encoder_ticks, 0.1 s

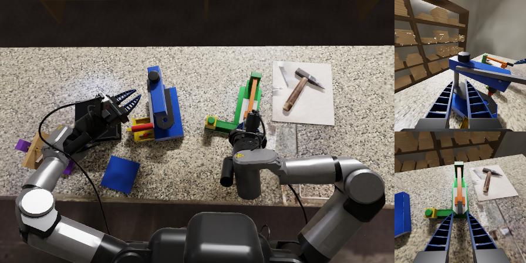R joints -111 -65 78 -132 -66 92 16, 433 -136 183, 71 -13 -69, -19 -98 -1, 32. L joints 81 128 58 -85 50 -47 37, 538 271 218, 68 -73 -10, -72 -69 8, 25. Camera 147 1 1083, 28 5 -96, 2 -100 -4
790,1309,2935,546,1295,3091,2235,32,2964,3504,2710,1078,2615,1514,2471,25

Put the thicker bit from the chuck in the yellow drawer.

790,1309,2935,546,1295,3091,2235,32,2998,3559,2706,1126,2515,1410,2478,26
